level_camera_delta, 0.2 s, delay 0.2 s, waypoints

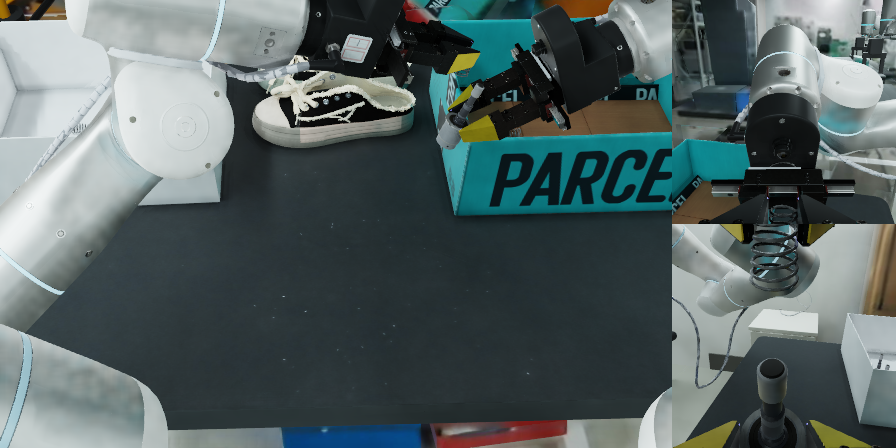R 148 544 625, -89 40 -21, -23 0 97, 31. L 135 447 621, 91 34 22, 23 1 -97, 15. Camera 813, 0 75 66, 100 -1 0

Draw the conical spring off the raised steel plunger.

R540510545504489489469 L499500500500500500497
